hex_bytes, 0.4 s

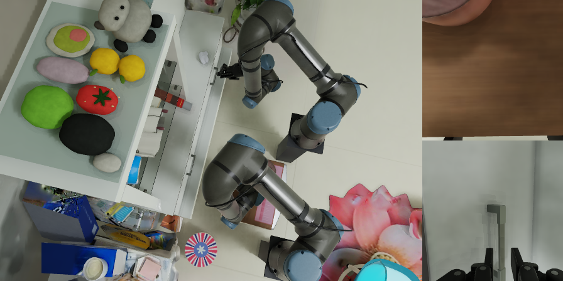R 52 1445 774, -69 71 16, 69 71 -16, 22. L 83 1564 200, -7 100 2, -25 0 -97, 87. Camera 1658, 0 96 27, 100 0 0

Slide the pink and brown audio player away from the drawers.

800800800800800800C088BD8047FA800800800018
